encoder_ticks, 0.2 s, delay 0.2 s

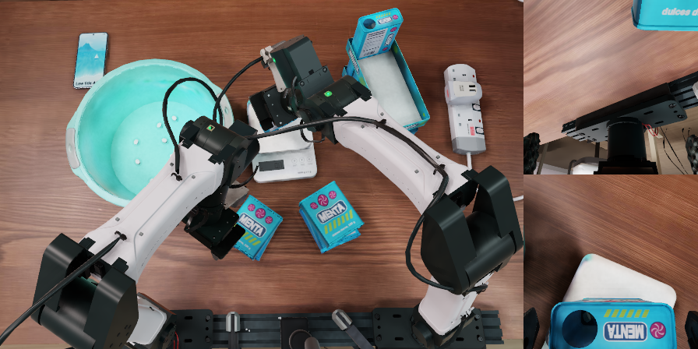R joints 34 110 86 -31 2 4, 423 17 144, 51 29 -81, 48 -88 -1, 88. L joints -32 92 68 -90 -3 4, 154 166 139, -33 24 -91, -60 -80 0, 88. Camera 25 43 903, 30 1 -95, -1 -100 -2
2432,3295,3031,1700,2074,2089,88,1680,3095,2818,1019,2016,2097,88

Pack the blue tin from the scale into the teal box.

2432,3306,2996,1737,2073,2089,88,1680,3095,2818,1019,2016,2097,88
